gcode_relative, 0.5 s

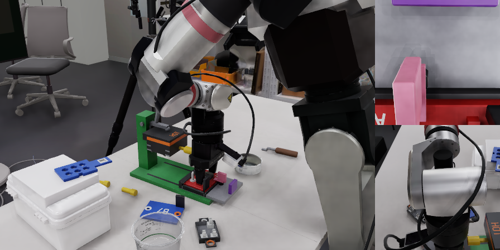R 218 -145 384, -10 91 -40, 99 7 -8, 86. L 212 36 48, 0 0 -100, -10 99 0, 61. Camera -308 795 590, 56 -73 -39, -79 -61 0

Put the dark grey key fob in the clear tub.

T2 G91 G1 X0.4 Y0.9 Z24.9 A-0.1 B0.1 C0.1 S45.7
